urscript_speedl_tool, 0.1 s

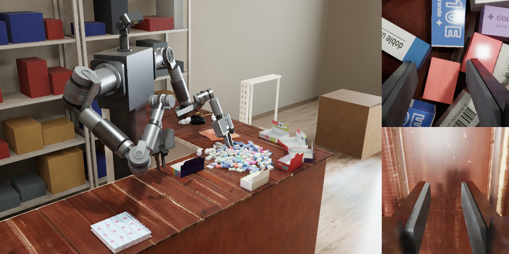R -135 785 1633, 9 99 -10, -77 0 -63, 20. L 215 837 2011, 37 91 -19, -45 0 -89, 32. Camera 858, 0 34 94, 100 0 0

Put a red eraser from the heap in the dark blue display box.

speedl(in_tool([0.000, 0.000, 0.000, 0.00, 0.00, 0.00]), a=5) # right
rq_move(196) # right
speedl(in_tool([0.017, -0.004, -0.011, 0.00, 0.00, 0.00]), a=5) # left
rq_move(154) # left
